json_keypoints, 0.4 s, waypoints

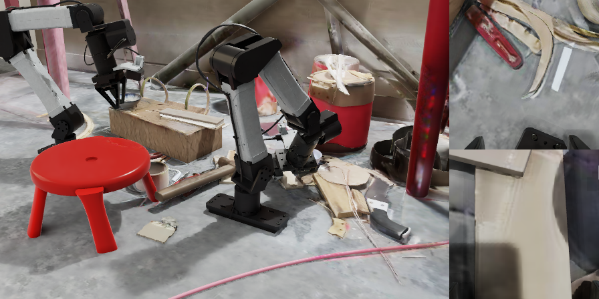R 226 -314 19, 39 41 -82, 71 -70 0, 69. L 67 146 196, 11 -22 -97, -91 -42 0, 44. Camera -866 -771 603, 78 48 -40, 52 -85 0
{"right": {"points": [178.3, -363.2, 117.7, 193.9, -283.4, 19.0, 257.5, -345.6, 18.8]}, "left": {"points": [54.1, 172.5, 312.4, 37.9, 132.4, 196.0, 95.7, 159.5, 196.1]}}

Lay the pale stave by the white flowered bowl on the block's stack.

{"right": {"points": [178.7, -362.3, 114.1, 193.3, -281.5, 15.6, 257.7, -344.8, 14.7]}, "left": {"points": [54.1, 172.5, 312.4, 37.8, 132.4, 196.0, 95.9, 159.6, 196.1]}}
